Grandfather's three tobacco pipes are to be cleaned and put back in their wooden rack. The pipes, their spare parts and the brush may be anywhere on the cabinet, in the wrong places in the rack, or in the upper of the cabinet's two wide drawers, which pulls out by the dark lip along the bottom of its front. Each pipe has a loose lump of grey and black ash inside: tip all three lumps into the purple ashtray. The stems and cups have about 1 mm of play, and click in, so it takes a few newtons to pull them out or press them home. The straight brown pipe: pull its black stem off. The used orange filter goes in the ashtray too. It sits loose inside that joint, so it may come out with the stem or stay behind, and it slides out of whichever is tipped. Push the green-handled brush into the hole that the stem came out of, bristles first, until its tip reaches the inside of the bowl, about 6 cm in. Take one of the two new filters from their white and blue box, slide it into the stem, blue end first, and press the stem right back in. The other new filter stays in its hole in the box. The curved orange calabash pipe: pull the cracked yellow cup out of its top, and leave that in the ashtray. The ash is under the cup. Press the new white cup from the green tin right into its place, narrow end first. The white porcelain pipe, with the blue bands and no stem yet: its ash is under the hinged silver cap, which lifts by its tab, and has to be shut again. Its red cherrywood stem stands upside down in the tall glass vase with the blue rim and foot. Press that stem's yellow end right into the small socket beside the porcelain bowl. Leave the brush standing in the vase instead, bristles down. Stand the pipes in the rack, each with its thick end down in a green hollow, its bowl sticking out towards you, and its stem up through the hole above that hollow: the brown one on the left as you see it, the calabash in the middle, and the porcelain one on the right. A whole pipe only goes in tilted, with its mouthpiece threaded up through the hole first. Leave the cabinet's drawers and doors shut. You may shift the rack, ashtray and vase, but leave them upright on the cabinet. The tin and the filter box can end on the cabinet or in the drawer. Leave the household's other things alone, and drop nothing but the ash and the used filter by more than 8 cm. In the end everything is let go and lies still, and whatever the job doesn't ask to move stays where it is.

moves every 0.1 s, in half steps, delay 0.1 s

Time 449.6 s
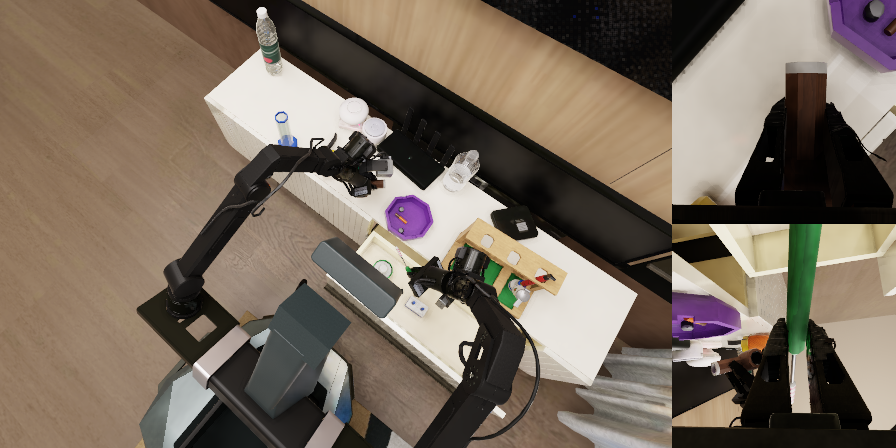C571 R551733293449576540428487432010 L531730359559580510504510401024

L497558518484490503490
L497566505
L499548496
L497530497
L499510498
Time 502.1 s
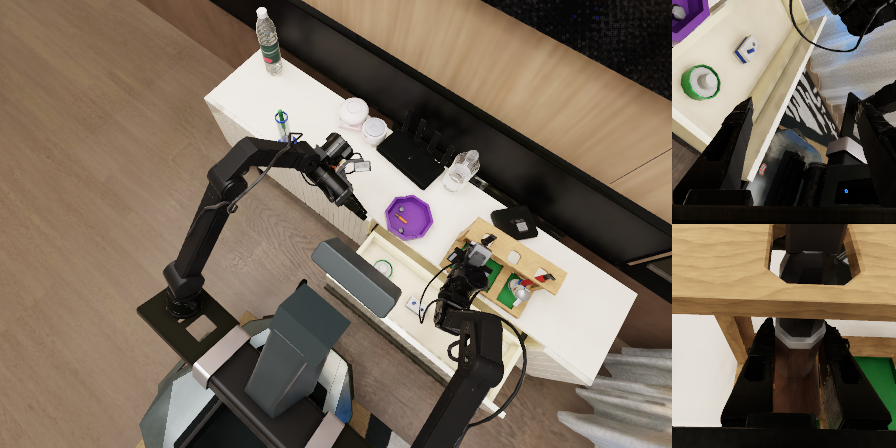C571 R600725310557526578581499441024 L521705322570537440496417444068

R498502501501500502515
R500500503501500502515
R500500503500500500513
hold
hold
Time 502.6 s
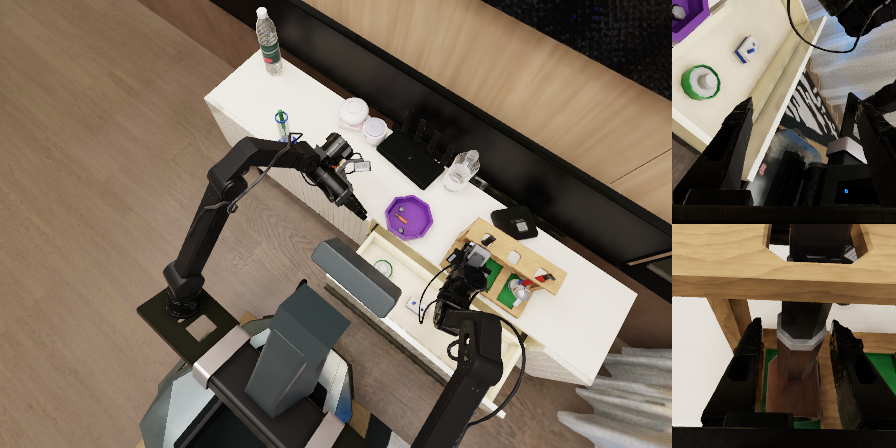C571 R600726310557526578581499442038 L521705322570537440496417444068

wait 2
R483492480 L492516522513492500500
R466484460 L488532544526484499500
R463480453 L474544569542474504505
R465478459 L466544581549466506505
R481484477 L456534581550464507500
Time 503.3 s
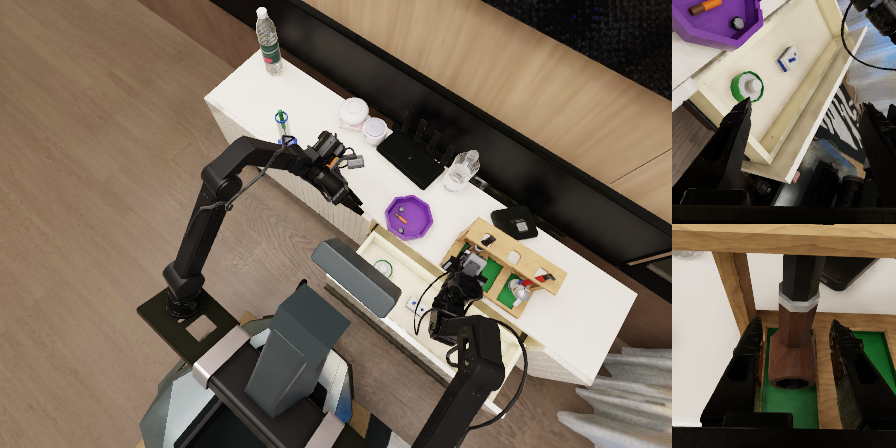C571 R596725303557527578581499441038 L518712332577549458505431428071

R491492492 L449532577549464508500
R497496497 L445530575547462510500
L441530573546460511500
L440528569544460512500
L440528569543460514500
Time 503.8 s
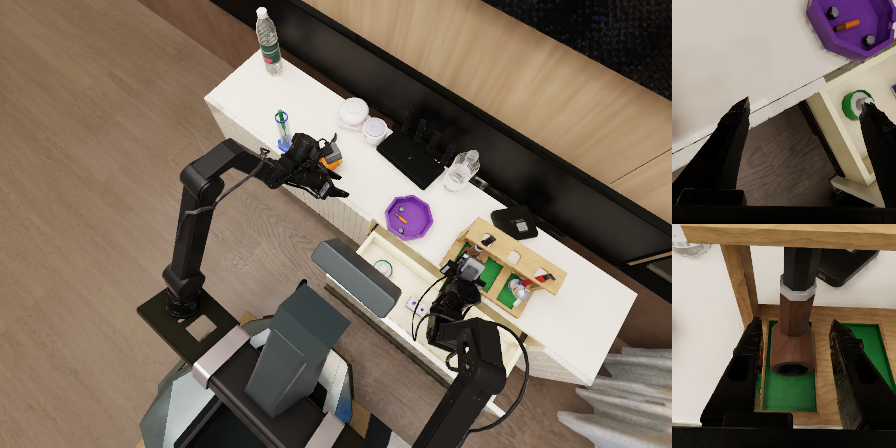C571 R594723301557527578581499441038 L506720352577563510537469412073

L443532566544460512500
L448536565544460512500
L452554558540460513500
L460564555540460513500
L477558535529472510500
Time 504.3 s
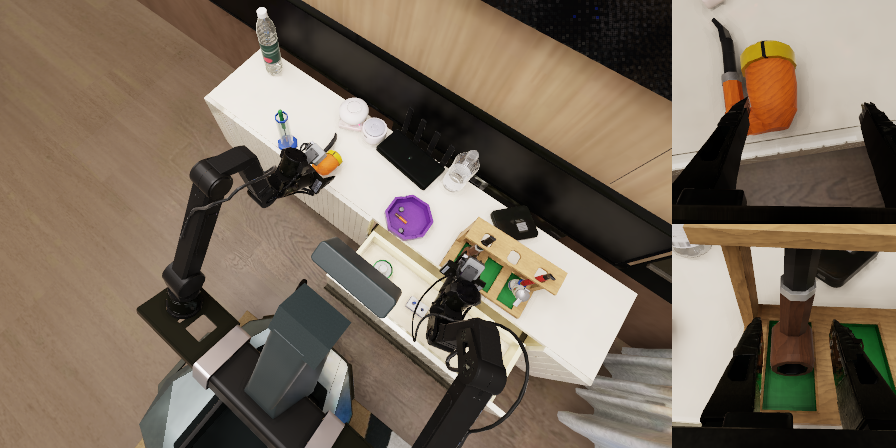C571 R594723301557526578581499441038 L493727371556555561570508429073

L489550517518482506500
L495524510510492502500
L501506502
L501496502
L501494502
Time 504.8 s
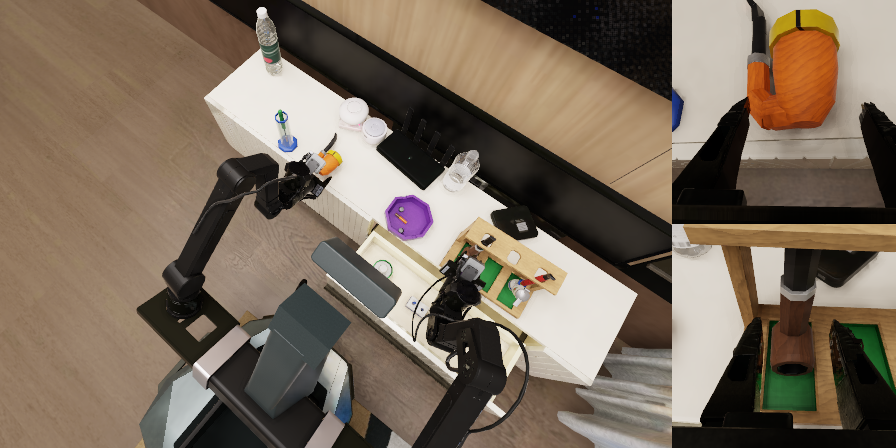C571 R594723301557526578581499441038 L490736375546550573576519438073

L501496502
L500496500
hold
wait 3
L506506513
L513512525502498499500
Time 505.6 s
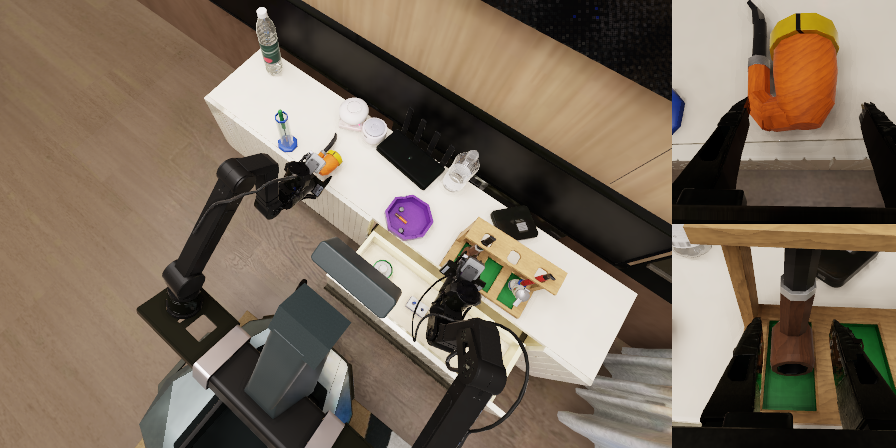C571 R594723301557526578581499441038 L490735375547550573576519438073

L524520538
L528530542503498500500
L522524536
L516518526
L507510515500498500460
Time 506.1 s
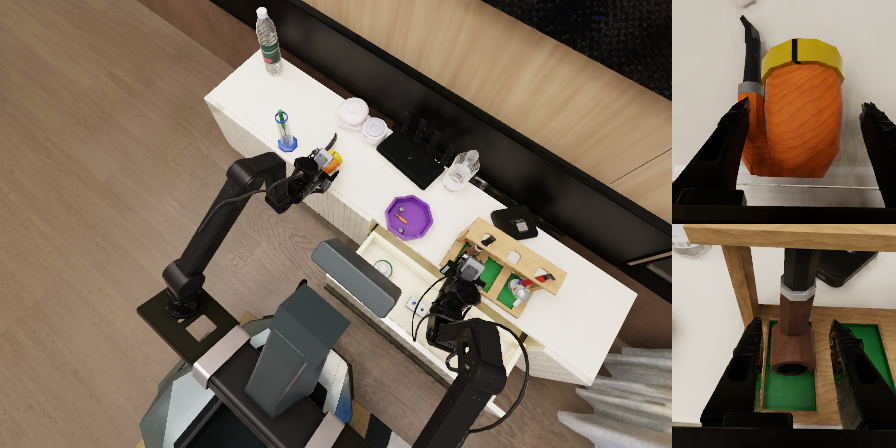C571 R594723301557526578581499441038 L496739382547548574577519439073

L502504509500498500460
L498504504500500500460
L498502501500500500460
L497502503500500500460
L497502503500500500460
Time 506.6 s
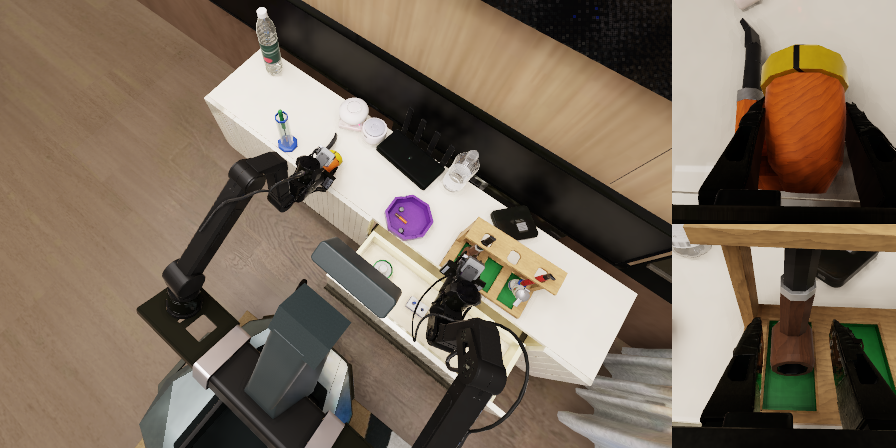C571 R594723301557526578581499441038 L497740383546547575577520440050

L497502503
hold
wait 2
R484496503505496512500 L500472497
R467492504508494522500 L502442496
R447486505510492533508 L506422495502502499490
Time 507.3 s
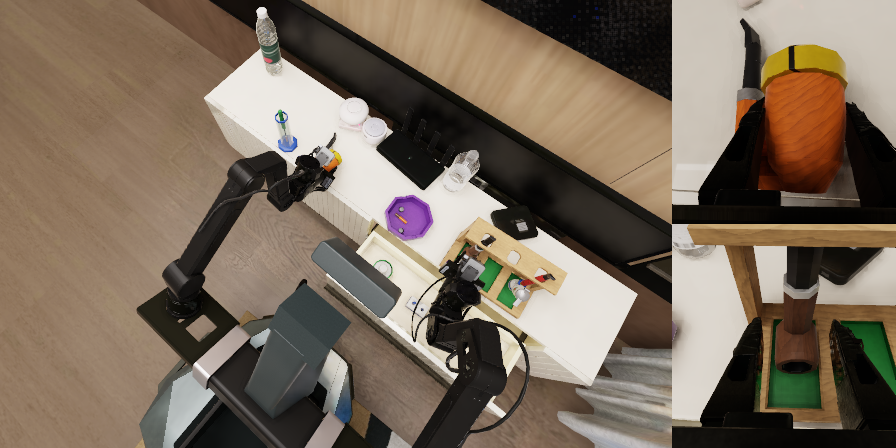C571 R592723301555528579581504442038 L496739383545549574577520440050

R434480506512490542508 L512414495503504495490
R428474508513488544509 L525436468502516496490
R430470507515488542506 L535458445499526496490
R430472507515488542508 L550472411496542495490
R431476506513488544506 L559472390498554494490
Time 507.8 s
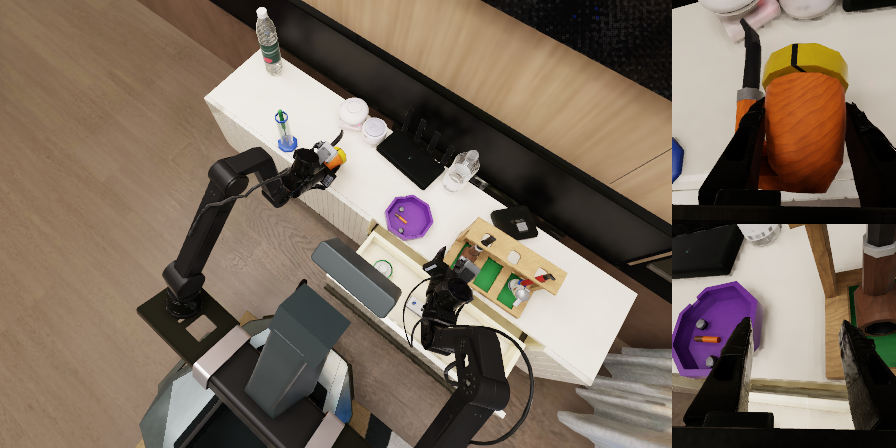C571 R577719303536535586577541451051 L500727375555549567568519430050

R431476506513490544508 L567462384504558489490
R431476506512490542506 L569460387507558486490
R429476505513488544508 L575460390511560483490
R429476505515488542505 L579462392514560480490
R429480505514488541508 L579464395518560477490
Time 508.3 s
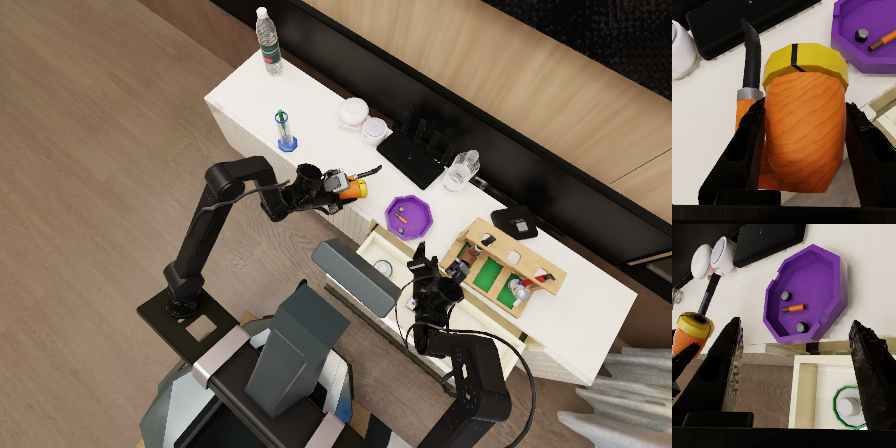C571 R560714304515535593558573463062 L517721347585542531525519405050

R429482505513488544506 L577464393521558475490
R429482505513488544508 L572460390522554471490
R429484505512490542506 L565458385521554469490
R443490504509490532505 L546466409513540476490
R457498502505492522500 L529472439509526482490
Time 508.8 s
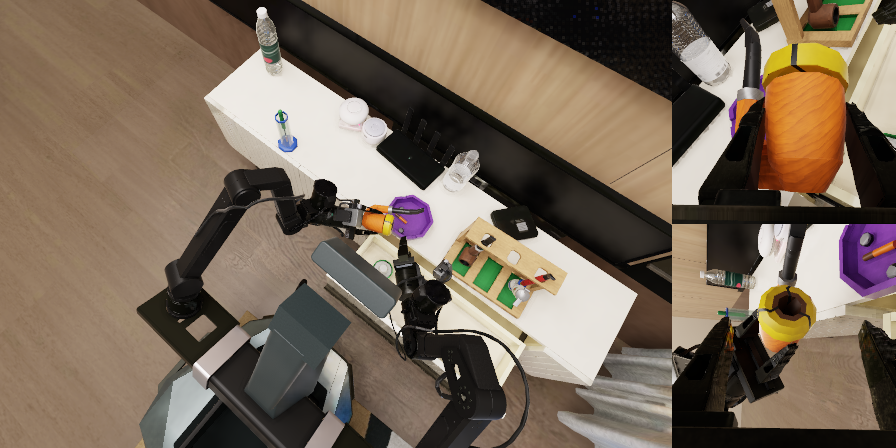C571 R544708305496524597528593478074 L533715320597522490483534407050

R479504500502496512500 L514478470507512489490
R489506499 L508480491502504493490
R494506500 L504482499
R497504500 L504484499
R497504500 L504484499
R497504500 L504484499
R498504501 L504486499
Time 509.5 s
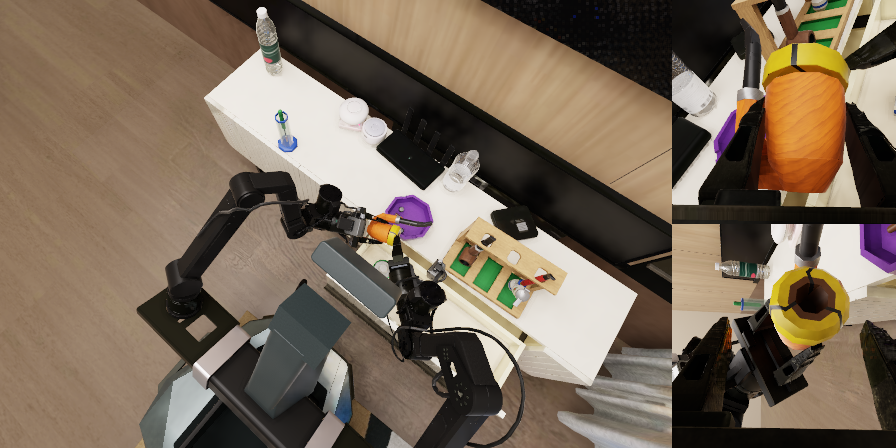C571 R540708306492522597522595480075 L536713314597518483477537410050

L502490499
L500496500
hold
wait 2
R499504511497502503500
R501506523494504505500
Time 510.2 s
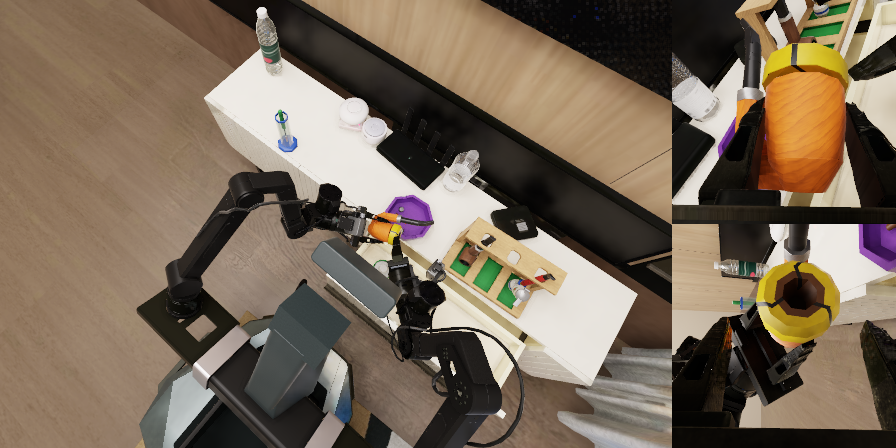C571 R540709306491523597521595479075 L536712314597516483477538410050

R497508537492506506500
R496508545491506508500
R493508538494504508500
R496506527497502505500
R499504514498500501460
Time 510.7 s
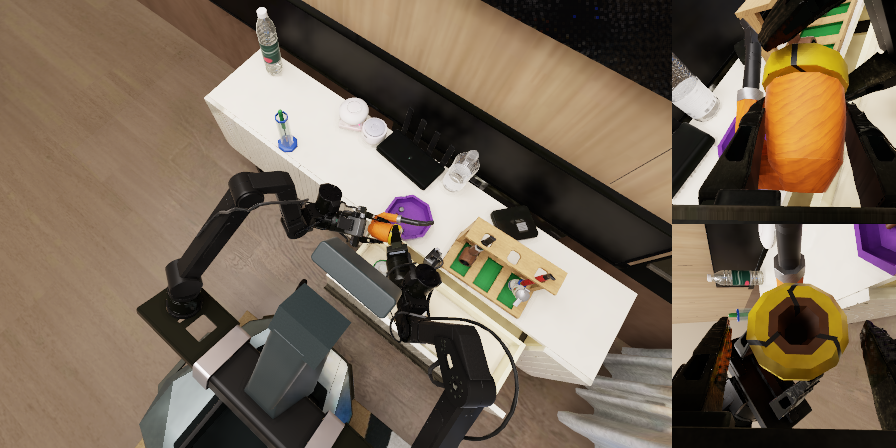C571 R539711313493529596514595473075 L536712314597516482477538410050

R501502507499500498460
R500498503500502500460
R501500502500502500460
R501498502500500500460
R501500502500500500460
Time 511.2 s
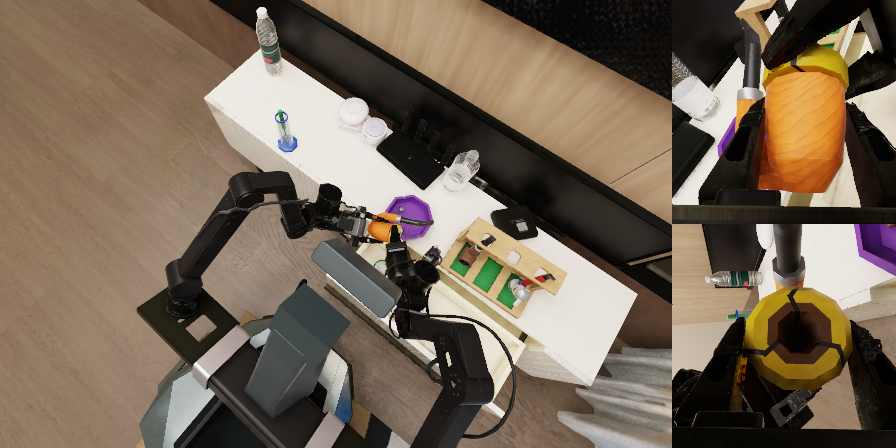C571 R539711314493529595514595472056 L536712314597516483477538410050

R504496502496496493490
R507494502493490485490
R516490497494492490490
R523486493496496495490
R534486487
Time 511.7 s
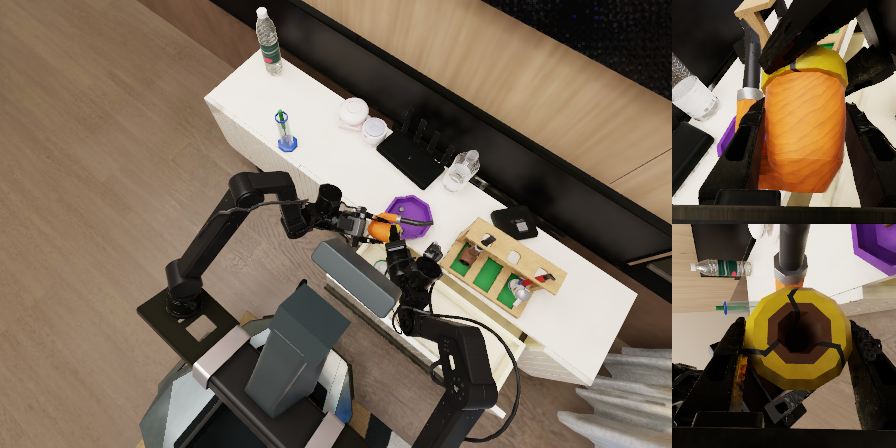C571 R539711314489534593521593469056 L536712314597516482477538410050

R544484484
R549484487502506496490 L498502504
R546486490500506497490 L498504504
R525492492
R510490497 L499504498
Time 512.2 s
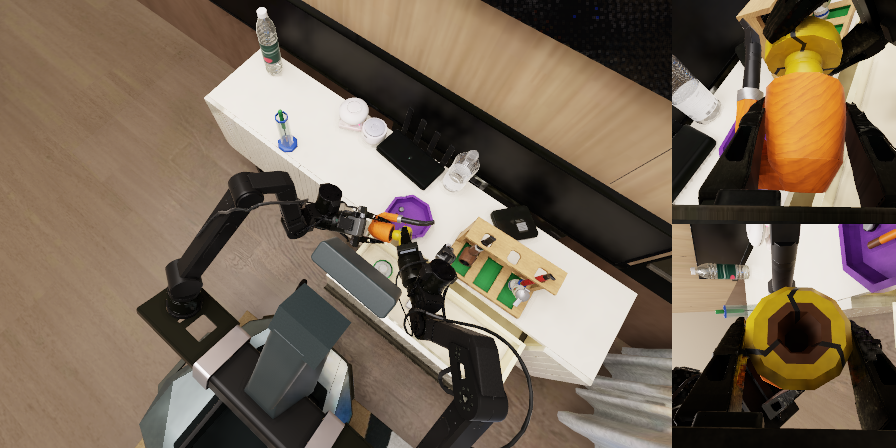C571 R546709312490535593522592468056 L536711314597516482478538410050

R504492499 L499506498
R504492499
R504492499
R504492499
R502494499
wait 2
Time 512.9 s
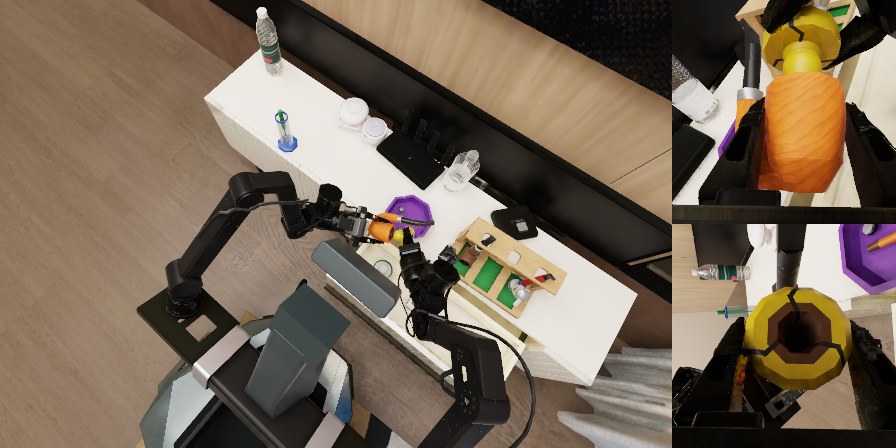C571 R546709312490535593522592468056 L536711314597516482477538410050

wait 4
R509496498 L508512519517496499490
R518494493 L515522537533494499490
R527490482497504497490 L524532556550492497490
R529486476497506497490 L530538566560492494490
R533476462496510495490 L534538568563490494490
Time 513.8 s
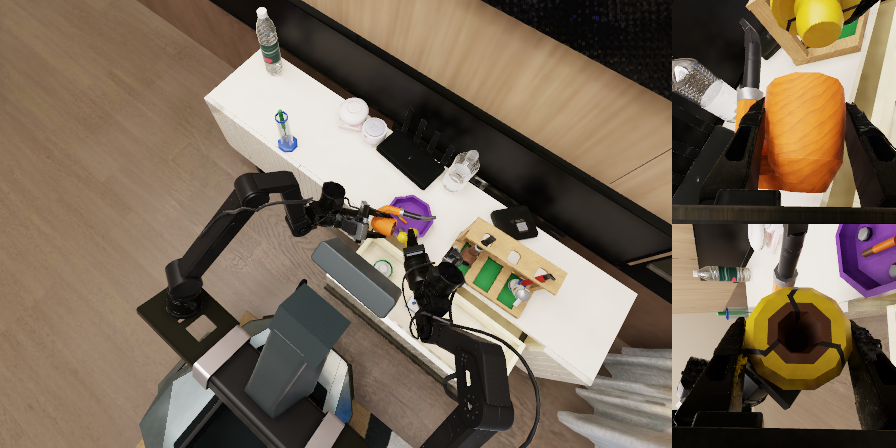C571 R549707310491535593522592468056 L539716321598518490481562424050

R537468451496512493490 L535540570563490494490
R539460444496512493490 L534538568562492492490
R543456443498514494490 L534536571563490491490
R535462455499512496490 L526526556547492494490
R527472467499508496490 L518518537530494495490
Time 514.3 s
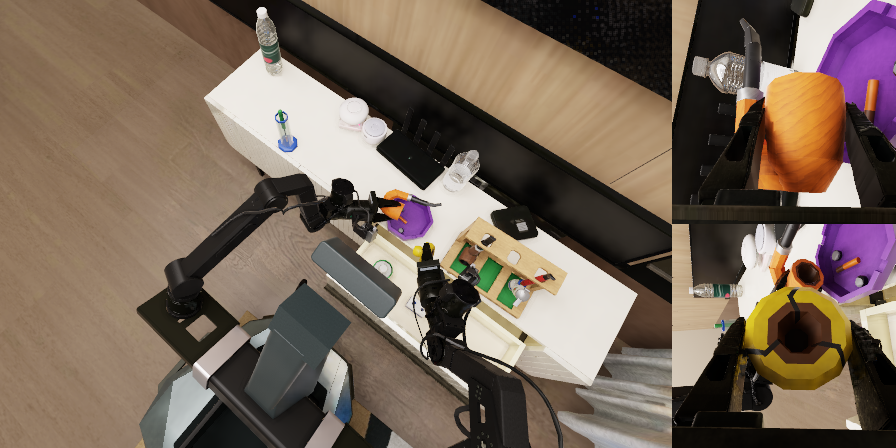C571 R557701298501539592523590462056 L547727337599515506488594468050

R514486483 L510502521517496496490
R506496492 L505496509506498498490
L503494503
L503492503
L501494504
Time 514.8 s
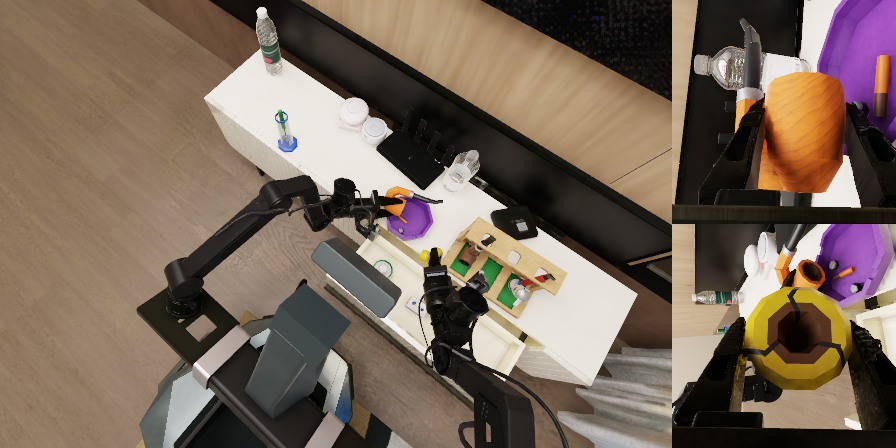C571 R560698295504538592523589462056 L548729340599513509489597477050

L501494504
L501494502
L501496502
hold
hold
hold
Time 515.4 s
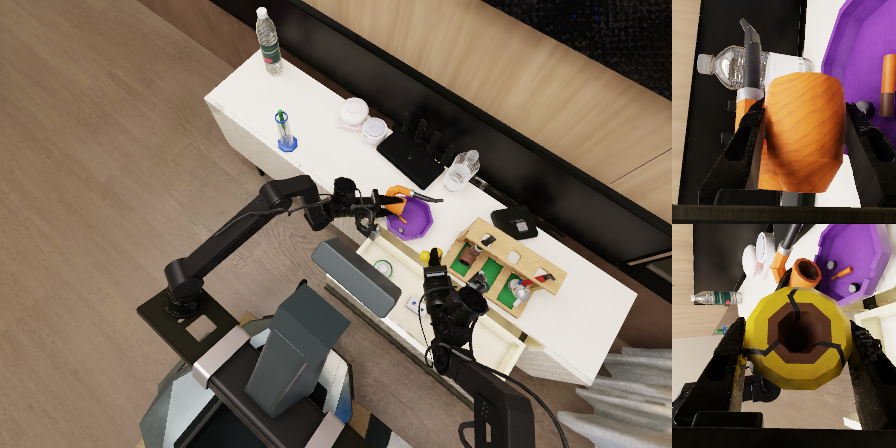C571 R560698295504539592523589461056 L549728341599512509490597477050

hold
L502498499507500515490
L502494496513502528490
L503482495514502532490
L506478495514500532490
L505486496513500534490
L503492495513502534490
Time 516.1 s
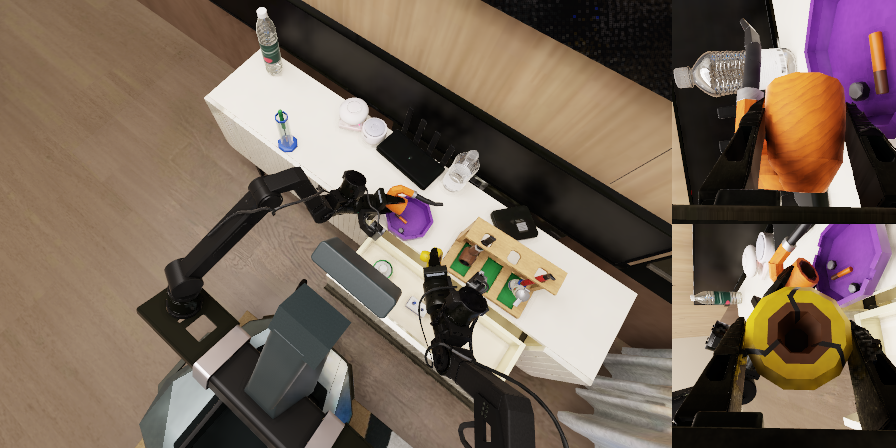C571 R560698295504539592523589461056 L548728341592537512464593489050

L505490496516502534490
L505488496516502534490
L508490494513502534490
L508494494513500534490
L508494494514502532490
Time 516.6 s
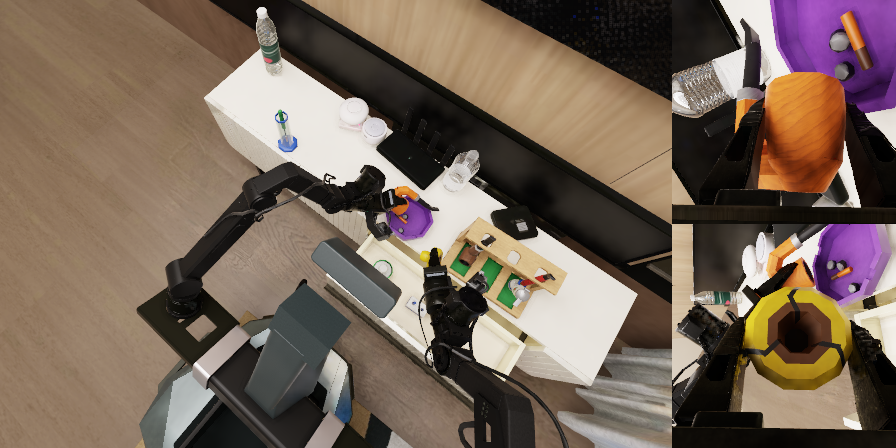C571 R560698295504539592523589461056 L548728341576562519436577501050

L508496494514502532490
L506498495507502518490
L508498494
L502502496
L500504497
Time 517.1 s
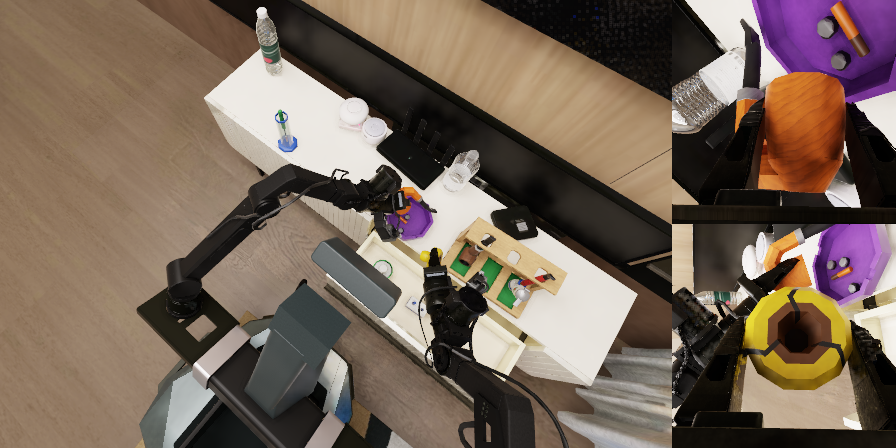C571 R560698295504539592523589461056 L549726340565572524424565507050

L499506498
L500504497
L500504497
hold
hold
hold
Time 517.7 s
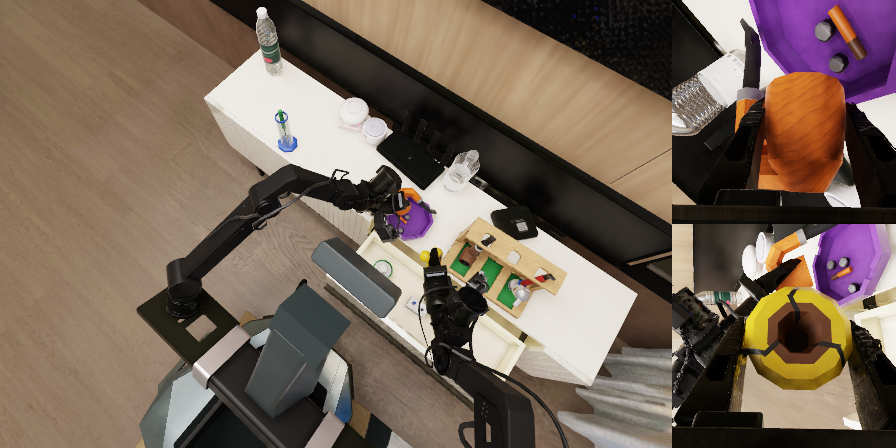C571 R560698295504539592523589461056 L549727340564573524424565507050

R496510514497492484490 L500482500
R492520528494484468490 L500464500500498500490
R486536543490478454490 L495452510499496496490
R483544551488472442490 L490450513496494493490
R478550555487470441490 L470452530491490489490
R480552556487470441490 L455454540487486485490
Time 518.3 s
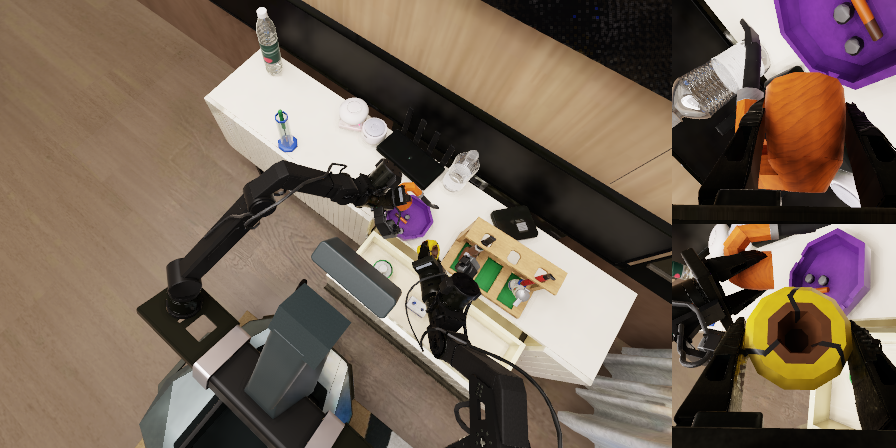C571 R559704302505543590562569463056 L548719341566572523426567504050

R480554556487470441490 L443450553485480482490
R481554555487472441490 L439444554483480477490
R478554555487472441490 L437442556485480479490
R478554555488470439490 L436444557483480480490
R481544542491476455490 L450456543487484485490
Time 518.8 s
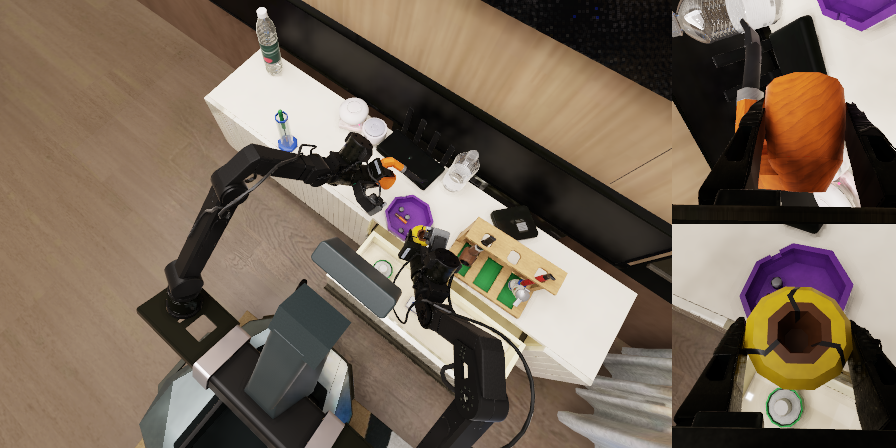C571 R556714315509549587596518480056 L535707353574563523439577482050

R483536530492486472490 L463468531494488490490
R490520516497494487490 L483486511496496495490
R492506509 L494498505
R497500505
R497496505
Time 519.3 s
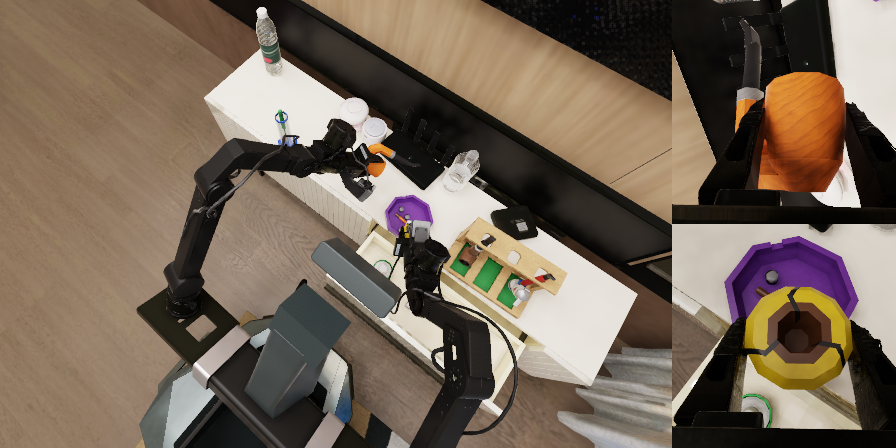C571 R554720319510552585599500488056 L529702358576560524445580474050

R498496504
R497498503
hold
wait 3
R514506522
R526514543
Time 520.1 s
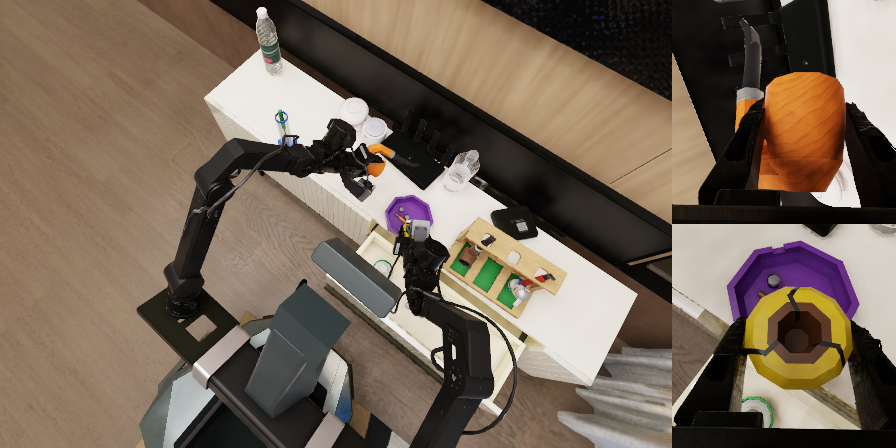C571 R554719321510551586599500488056 L529702358576560524445580474050

R536526561498500501490
R543538566
R533548551
R520554530
R506568510
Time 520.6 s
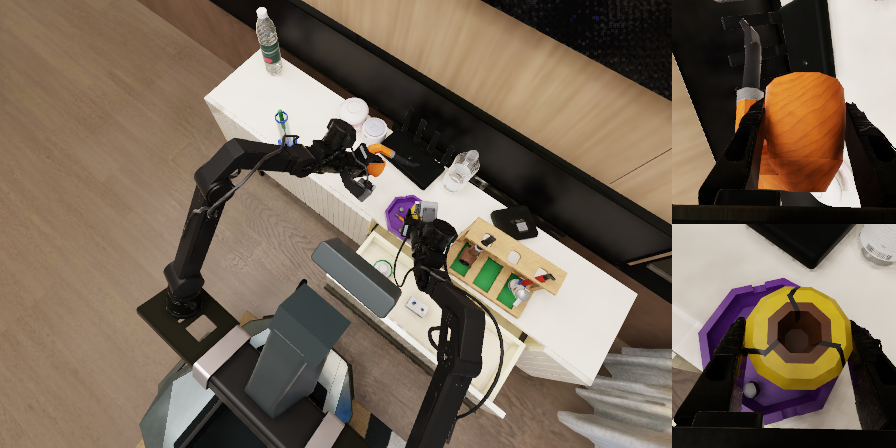C571 R561723334510549586599500488056 L529702358576560524445580474050

R502574499
R500566494
R500554494
R502536496
R503524497
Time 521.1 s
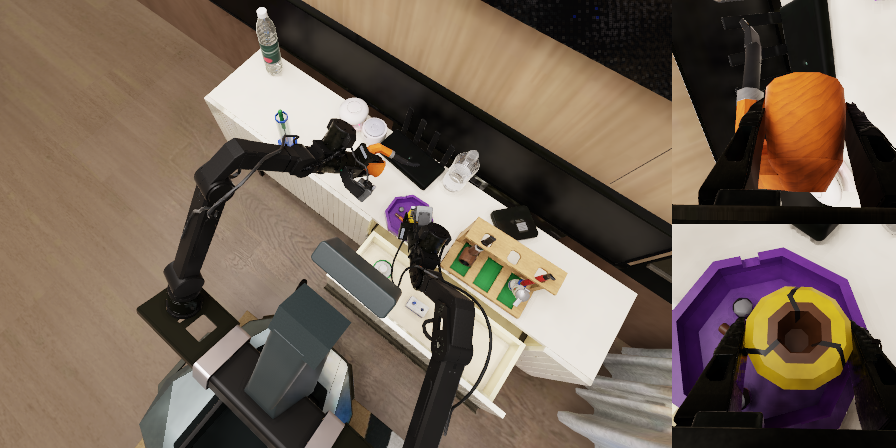C571 R561735335510550586599500488056 L529702358576560524445580474050

R505514496
R505508496
R506504498498500501515
R504504499498498501515
R503504497498500501513
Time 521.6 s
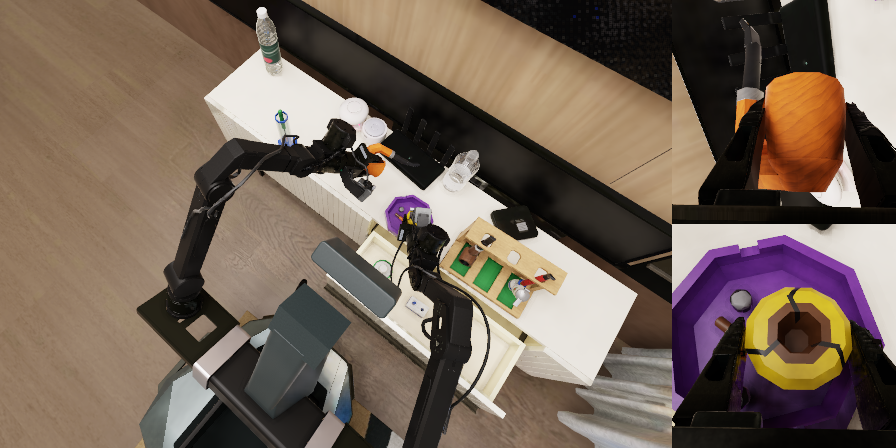C571 R561737335509551586599501489062 L529702358576560524445580474050

R503504497
hold
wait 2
R498474486 L503502485490500495490
R495444475 L507504468481500490490
R492422472504500505500 L507508452471502488490
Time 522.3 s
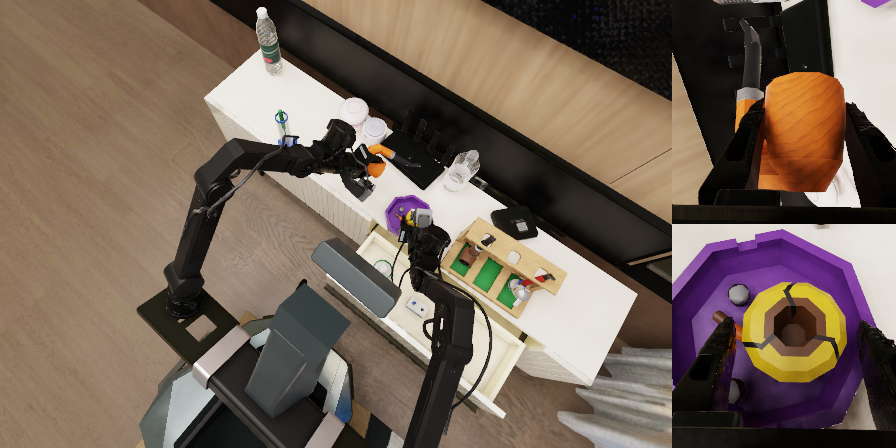C571 R561737333509552585599500489070 L529702357577559522448580470050

R489414475508502509500 L508508444465502483490
R470428470509508532500 L509506443463502481490
R450442466511510553500 L508508441465502483490
R441450461512510561500 L508512441463502484490
R442454460510512562500 L508514441462502483490
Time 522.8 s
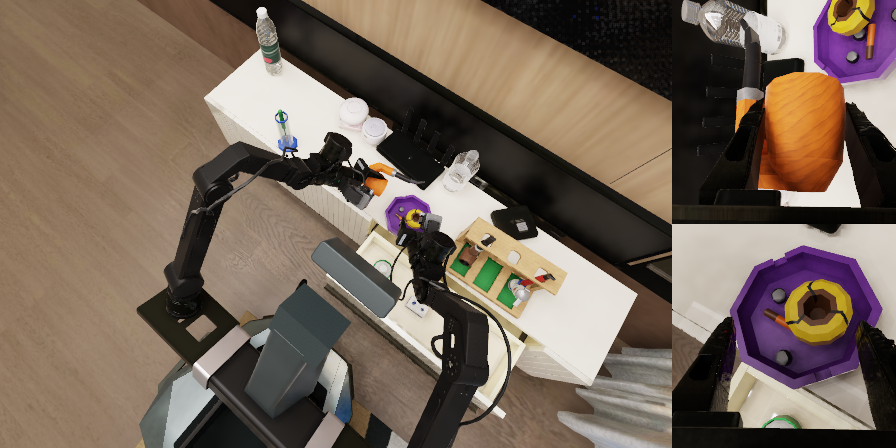C571 R555723325501550587594529482070 L531705343586552503459572444050

R444452458509512563500 L508514441462502483490
R444450461507510564500 L507516440463502484490
R446448464507510564500 L507514440463502484490
R450450466509510563500 L507514440462502483490
R452454468509510563500 L507514440463502481490
